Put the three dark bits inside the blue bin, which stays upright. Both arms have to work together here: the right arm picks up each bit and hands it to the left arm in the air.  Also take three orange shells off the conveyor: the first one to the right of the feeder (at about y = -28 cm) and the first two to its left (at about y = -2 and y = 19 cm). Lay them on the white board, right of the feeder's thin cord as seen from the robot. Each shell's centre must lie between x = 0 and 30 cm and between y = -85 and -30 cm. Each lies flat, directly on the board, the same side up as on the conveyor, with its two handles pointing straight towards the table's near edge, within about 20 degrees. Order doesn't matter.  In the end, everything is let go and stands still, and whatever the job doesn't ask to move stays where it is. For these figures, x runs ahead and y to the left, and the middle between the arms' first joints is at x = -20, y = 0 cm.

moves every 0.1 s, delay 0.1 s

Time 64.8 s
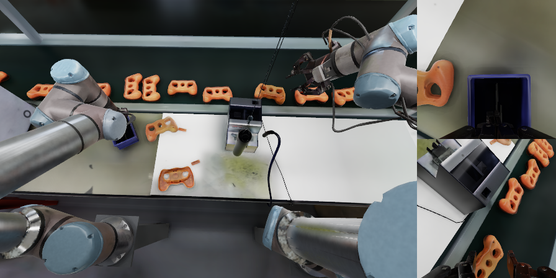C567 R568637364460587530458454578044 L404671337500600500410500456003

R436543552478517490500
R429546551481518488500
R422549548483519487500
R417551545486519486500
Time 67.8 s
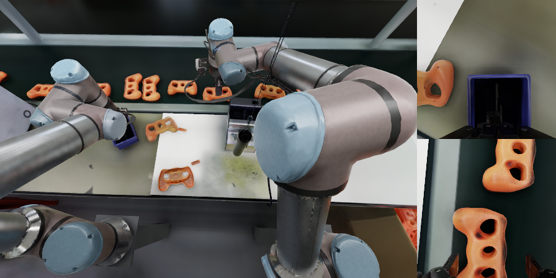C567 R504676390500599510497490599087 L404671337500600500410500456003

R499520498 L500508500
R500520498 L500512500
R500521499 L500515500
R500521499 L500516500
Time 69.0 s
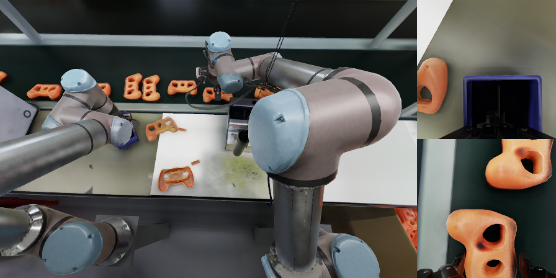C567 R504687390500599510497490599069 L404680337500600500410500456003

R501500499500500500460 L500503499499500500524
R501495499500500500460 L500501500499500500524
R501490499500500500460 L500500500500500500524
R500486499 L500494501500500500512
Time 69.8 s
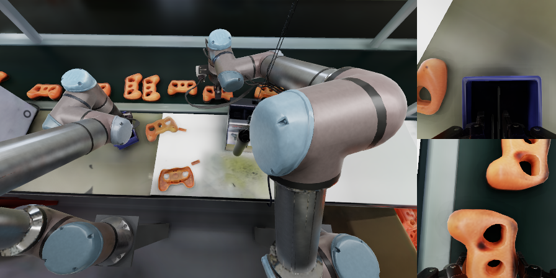C567 R504683390500599510497490599065 L404679337500600500410500456026

R500478501 L500479500
R500478501 L500479500
R500478501 L500479500
R500478501 L500478501500500500540
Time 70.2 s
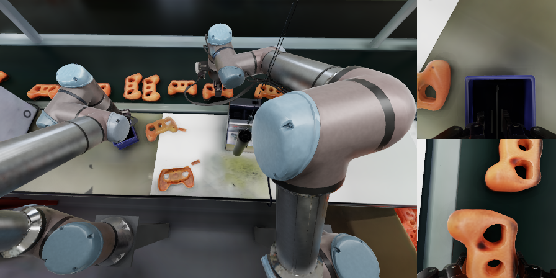C567 R504679390500599510497490599065 L404675337500600500410500456026

R500478501 L500478501500500500540
R500482501 L500483501500500500540
R500487501 L500488500501500500540
R500491501 L500493500501500500540
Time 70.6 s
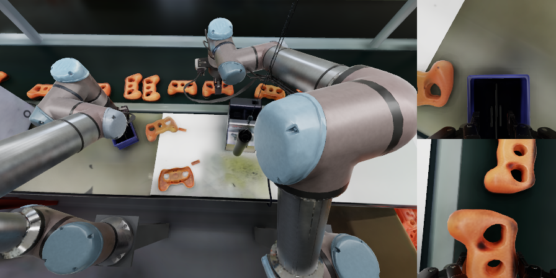C567 R504675390500599510497490599065 L404671337500600499410500456046

R500494501 L500496500501500500535
R500496501 L500497500500500500522
R500497500 L500498500500500500521
L500499500500500500510
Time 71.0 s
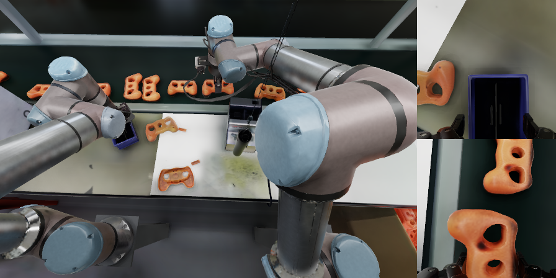C567 R504673390500599510497490599065 L404669337500600500410500456082

hold
hold
hold
R500502500
R500502500
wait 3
R506502502
R523501507
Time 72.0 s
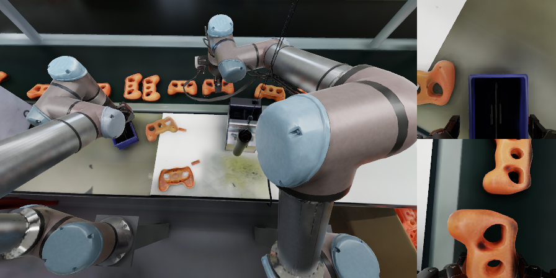C567 R504673390500599511497489599065 L404669337500600500410500456088

R550500514
R582499522499501500490
R617497526
R600496522
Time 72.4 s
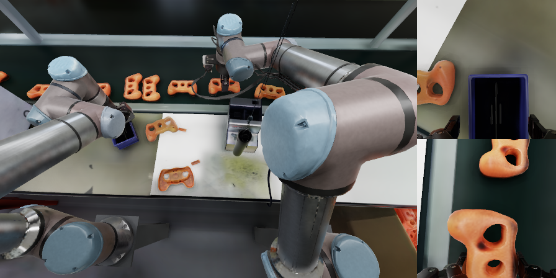C567 R514674393500600510497490599065 L404669337500600500410500456088

R624496520
R648496514499501500490
R623496510
R650496502
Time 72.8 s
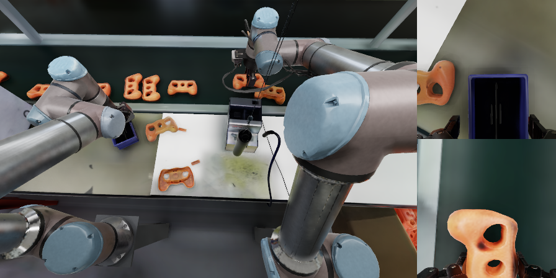C567 R544673398500600509498491600065 L404669337500600500410500456088

R612497498
R641497488500502500490
R608497488
R639497476
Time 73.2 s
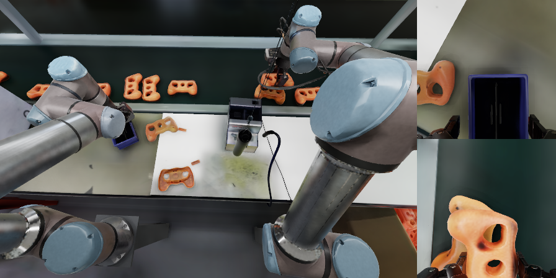C567 R576673398500600508499492600065 L404669337500600500410500456088

R607497479
R637497463
R604497469
R631497451500501500490
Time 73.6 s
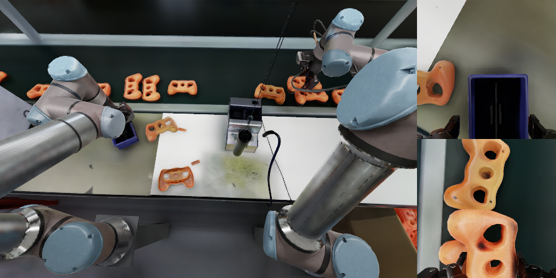C567 R605673392500600508500492600065 L404669337500600500410500456088

R599497460
R622497441500502500490
R592497453
R611497434
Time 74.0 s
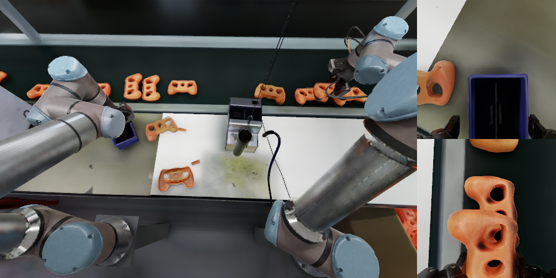C567 R633673381500600508501492600065 L404669337500600500410500456088

R621498417501502501490
R599498430
R602498417
R597498411502501500490
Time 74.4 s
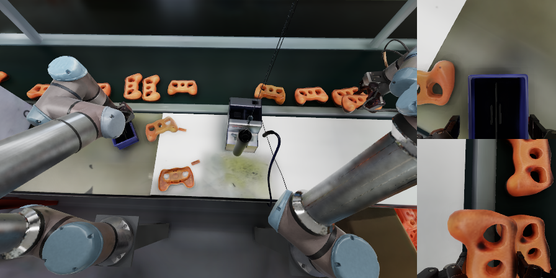C567 R662673362500600508503492600065 L404669337500600500410500456088

R574498429
R571498425
R562499429
R554499433501501499490
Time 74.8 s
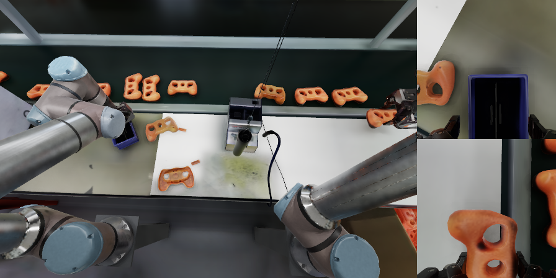C567 R679673346500600509503491600064 L404669337500600500410500456088

R542499446
R528498463
R516498478
R508498489
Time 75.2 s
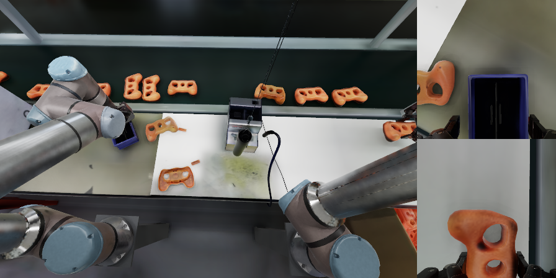C567 R690673332500600510504490599064 L404669337500600500410500456088

R504498495
R502498498
R501498499
R501498500
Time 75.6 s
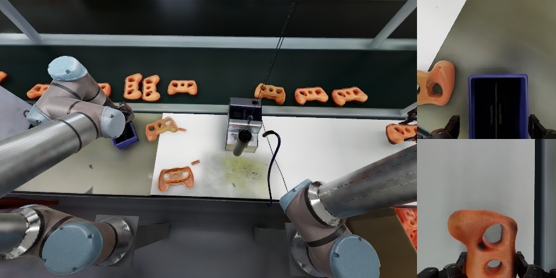C567 R691673330500600510504490599064 L404669337500600500410500456088

hold
hold
R500504501
R500509501
R500514501
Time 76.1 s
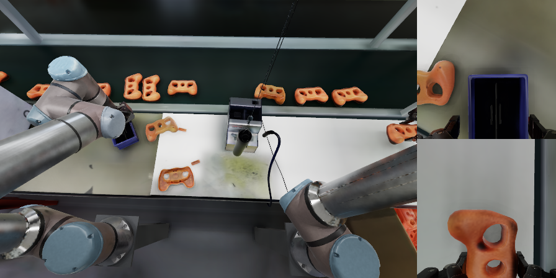C567 R692673330501599510504490599064 L404669337500600500410500456088

R499519500
R499521500
R499522500
R499523500
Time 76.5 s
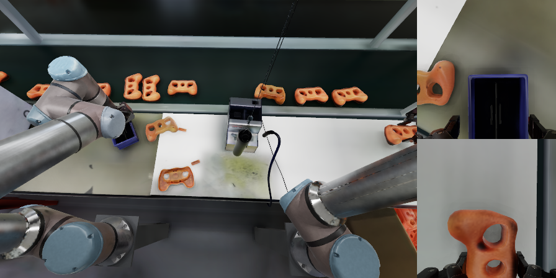C567 R692676330501599510504490599064 L404669337500600500410500456088

R499523500
R499523500
R499523500
R499520500
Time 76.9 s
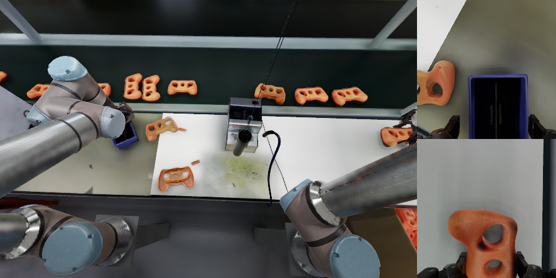C567 R692681330501599510504490599064 L404669337500600500410500456088

R499517500
R499513500
R499509500
R499506500500500501524
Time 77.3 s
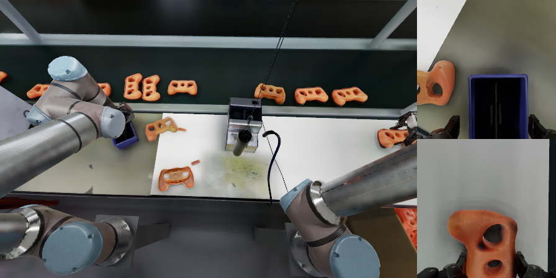C567 R692685330501599510504490599064 L404669337500600500410500456088

R499504500500500501524
R499503500500500501524
R499502500500500500524
R499497500500500500519
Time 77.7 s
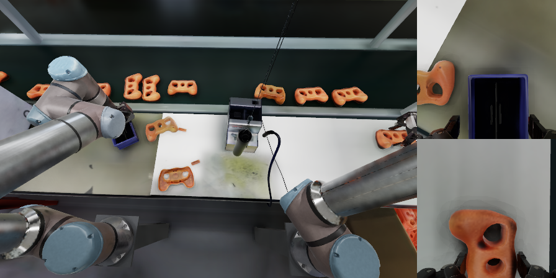C567 R692686330500599510504490599077 L404669337500600500410500456088

R499492500
R499487500
R500483500
R500481500
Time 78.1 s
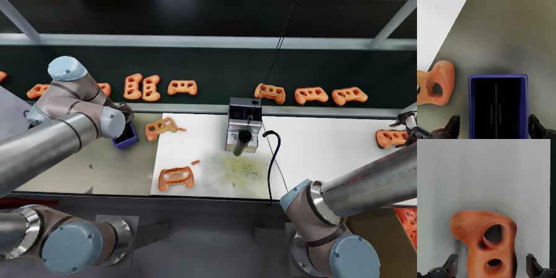C567 R691685330500599510504490599088 L404669337500600500410500456088

R501480501
R501480501
R501480501
R501479501
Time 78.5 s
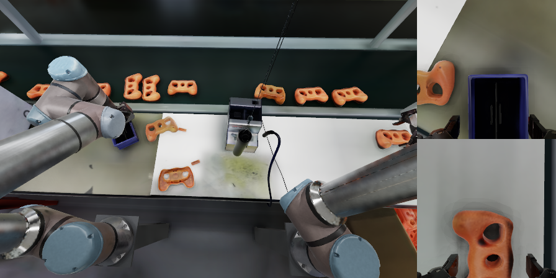C567 R691681330500599510504490599088 L404669337500600500410500456088

R501479500
R501479500
R500479500
R500484500
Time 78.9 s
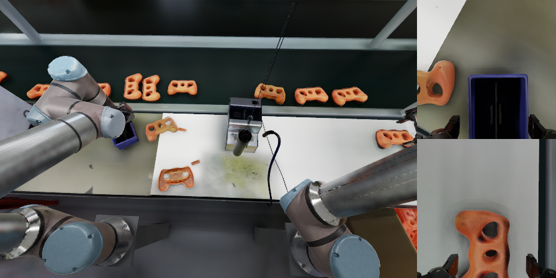C567 R691676330500599510504490599088 L404669337500600500410500456088

R501488500
R501492501
R501495501
R501496501
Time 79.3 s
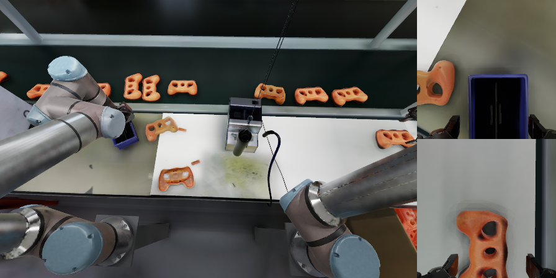C567 R691674330500599510504490599088 L404669337500600500410500456088

R501497500
R500497500
R500498500
hold
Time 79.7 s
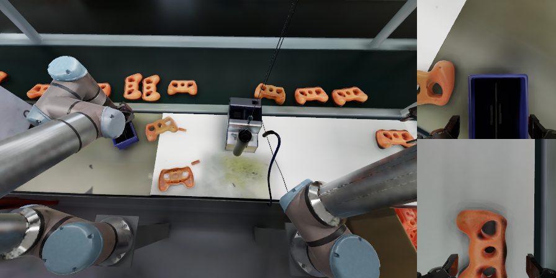C567 R691673330500599510504490599088 L404669337500600500410500456088

hold
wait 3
R497501504
R489501515500501501500
R475501531499502501500
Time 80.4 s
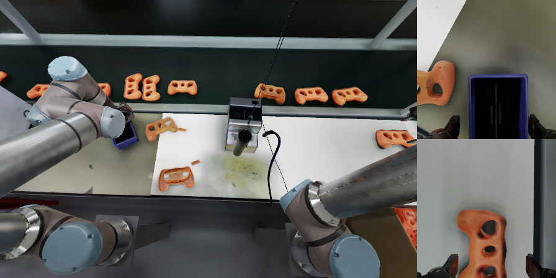C567 R691673330501599510504490599088 L404669337500600500410500456088

R458501550498503502500
R439502569498504502500
R418502584497505503500
R397502595496507502500
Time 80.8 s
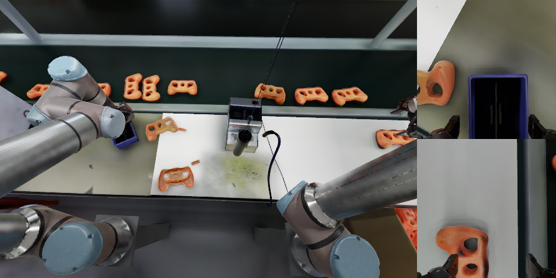C567 R683673341500600509506491599088 L404669337500600500410500456088

R415502575497505502500
R400502578497506502500
R384503578496506501500
R405502562497505501500
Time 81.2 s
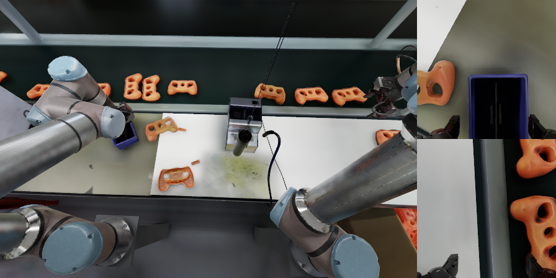C567 R657673364498600506512494599088 L404669337500600500410500456088

R386503564497506501500
R370503562497507500500
R394503548497505500500
R378503546497506500500
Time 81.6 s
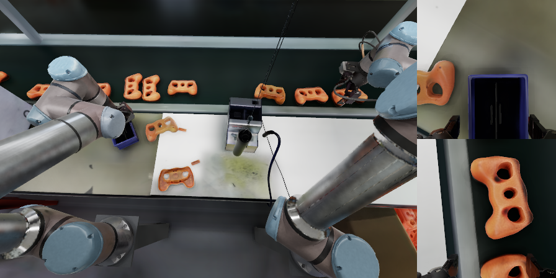C567 R634673377498600504516496599088 L404669337500600500410500456088

R370503541497506499500
R395502530498505499500
R387503526498505499500
R387503520498505499500
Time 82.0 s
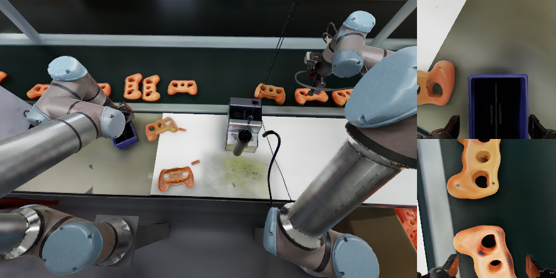C567 R605674388499600502521498598088 L404669337500600500410500456088

R388503516498505499500
R398503511498504499500
R421502507498503499500
R447502503
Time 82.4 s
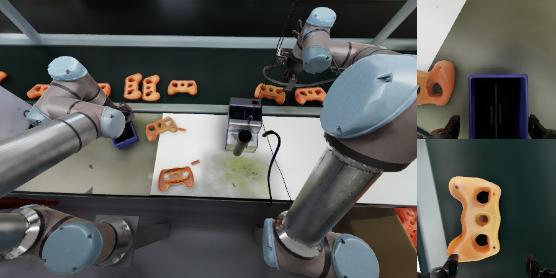C567 R580674392500600501525500597088 L404669337500600500410500456088

R469502501
R484502501
R492501500
R496501500
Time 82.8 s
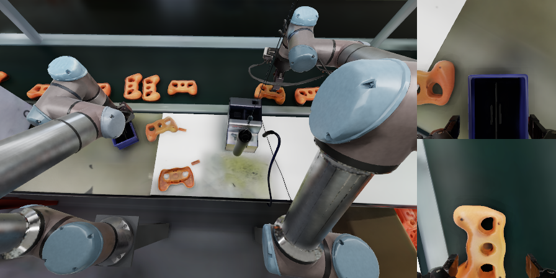C567 R570674393500600500526500597088 L404669337500600500410500456088

R498501500
hold
hold
hold
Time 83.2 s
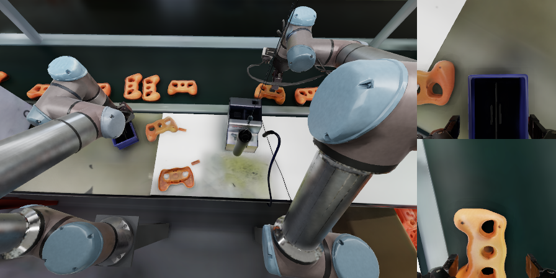C567 R569675393500600499526501597088 L404669337500600500410500456088

L501500502
L504498508500497500500
L510497518500493500500
L517495529500488500500
L525494541500484500500
L532493552500479500500
L540494561500475500500
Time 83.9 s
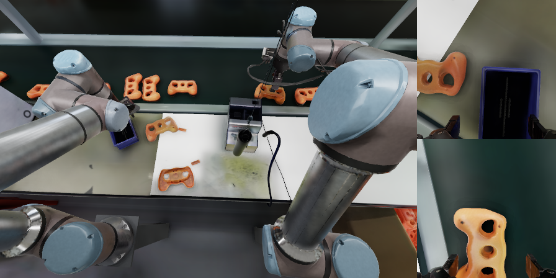C567 R569675393500600499526501597088 L408668345500600500415500447088

L547495569500471500500
L553497574500469500500
L559499577500466500500
L563502579500465500500
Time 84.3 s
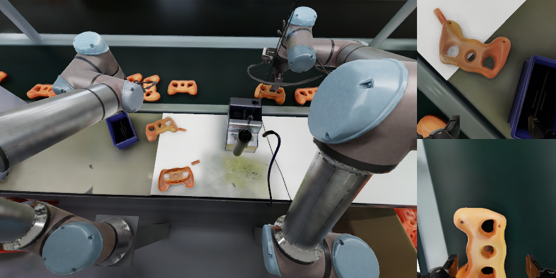C567 R569675393500600499526501597088 L418666359500600500428500431088

L567505578500464500500
L569509576500464500500
L570512572500464500500
L570515567500465500500
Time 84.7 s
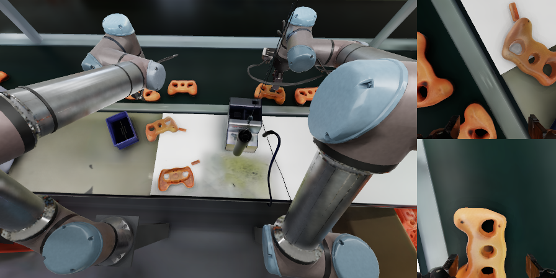C567 R569675393500600499526501597088 L433667378500600500452500413088

L567517561500467500500
L563518554500469500500
L557518546500473500500
L550517538500476500500
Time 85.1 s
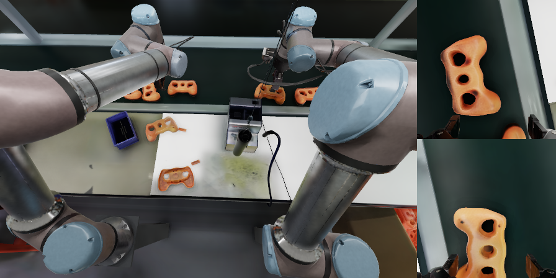C567 R569675393500600499526501597088 L449670393500600500478500403088

L541514530499481500500
L530511521499486500500
L519508513499491500500
L511505507500495500500
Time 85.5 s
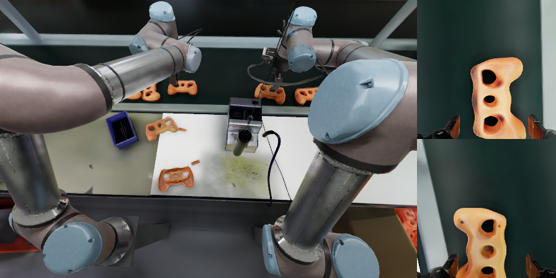C567 R569675393500600499526500597088 L460674401500600500495500400088

L506503504
L503502502
L502502501
L501502501
